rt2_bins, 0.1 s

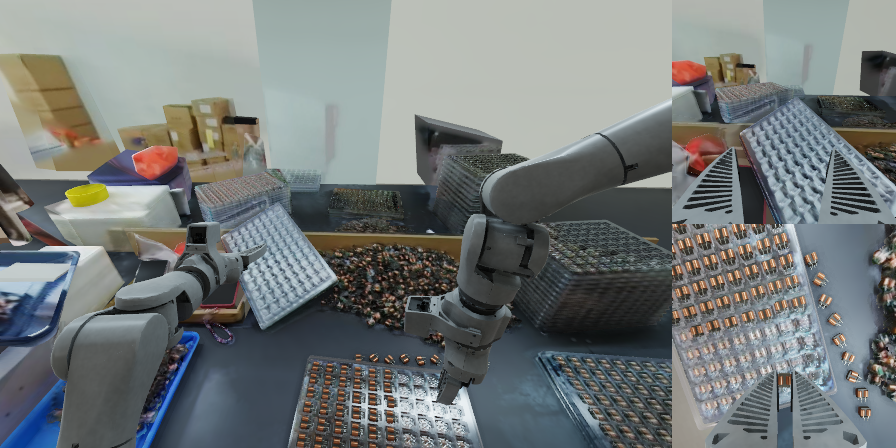R 164 -181 74, 0 0 -100, 92 -39 0, 17. L 447 268 203, 94 0 -34, 0 -100 0, 119. Base. Camera -119 25 600, 87 0 -50, 0 -100 1

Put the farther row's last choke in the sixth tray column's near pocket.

0 120 136 128 128 127 133 225 128 128 128 128 128 128 3 128 128 128
